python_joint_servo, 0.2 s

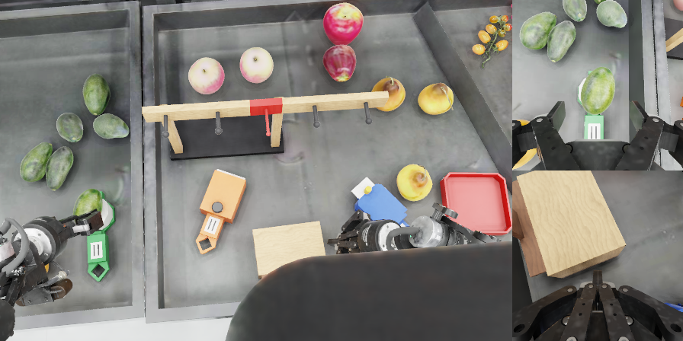R joints 27 -14 19 54 19 -9 -26, 289 -118 43, 14 48 -87, 96 -27 0, 0. L joints 1 37 -64 -80 -72 30 -10, 330 395 128, 49 -6 -87, 13 -98 14, 81. Camera 101 48 1053, 33 0 -94, -1 -100 0
right.servo_j([0.467, -0.252, 0.329, 0.950, 0.333, -0.155, -0.452])
right.gripper.move(0.000)
left.servo_j([0.016, 0.649, -1.117, -1.393, -1.257, 0.532, -0.181])
left.gripper.move(0.081)

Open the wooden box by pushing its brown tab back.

right.servo_j([0.465, -0.194, 0.321, 0.900, 0.324, -0.151, -0.438])
left.servo_j([0.016, 0.647, -1.121, -1.395, -1.255, 0.534, -0.183])
left.gripper.move(0.080)
